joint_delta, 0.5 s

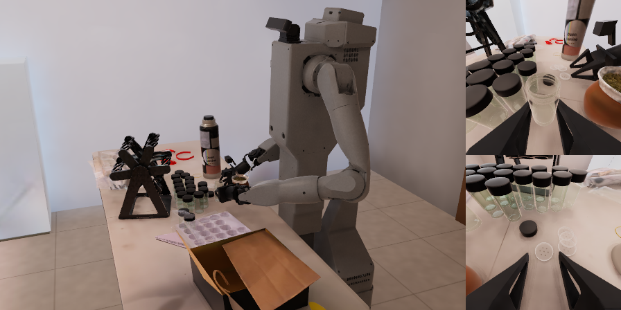R joints 45 -5 5 119 -3 -16 -5, 321 -201 36, 85 1 -53, 1 -100 1, 52. L joints 4 40 -48 -101 21 -1 30, 397 -33 76, 22 -93 -29, -97 -23 1, 38. Camera 987 1686 914, -33 -88 -34, -93 36 0

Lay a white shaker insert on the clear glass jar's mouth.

R464500502456498505503501 L500500500500500500500488
